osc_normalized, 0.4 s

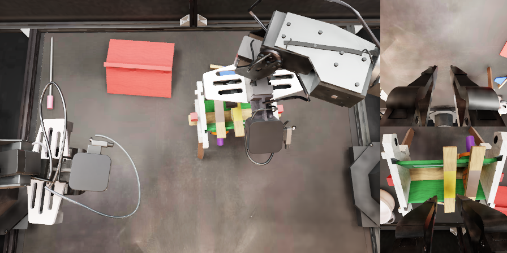R 157 -92 201, -2 1 -100, -9 100 1, 24. L 27 187 198, -1 -30 -95, 100 -5 0, 15. Camera 4 -1 705, 20 1 -98, -1 -100 -1

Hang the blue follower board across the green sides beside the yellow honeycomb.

[0.281, -0.167, 0.183, 0.155, 0.074, -0.003, 0.21, 0.304, -0.159, -0.125, -0.021, 0.001, -0.097, 0.46]
